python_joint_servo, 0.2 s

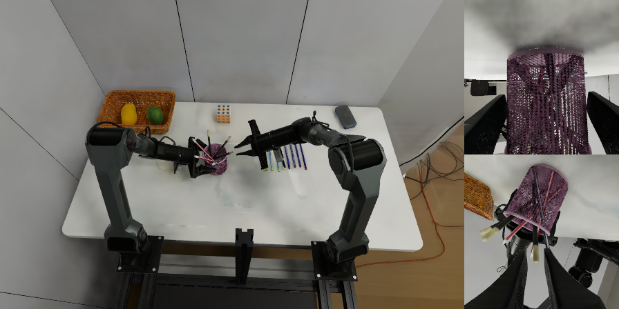R joints 20 108 -61 76 57 23, 316 -7 137, 1 85 -53, -84 -28 -46, 18. L joints -1 120 -49 -86 58 -31, 326 99 53, 13 -86 -49, 99 16 -2, 84. Camera -191 -8 916, 53 3 -85, 3 -100 -1
right.servo_j([0.346, 1.887, -1.072, 1.327, 0.990, 0.409])
right.gripper.move(0.018)
left.servo_j([-0.018, 2.099, -0.856, -1.493, 1.010, -0.546])
left.gripper.move(0.084)

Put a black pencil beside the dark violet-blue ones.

right.servo_j([0.409, 1.936, -1.092, 1.384, 0.932, 0.354])
left.gripper.move(0.078)
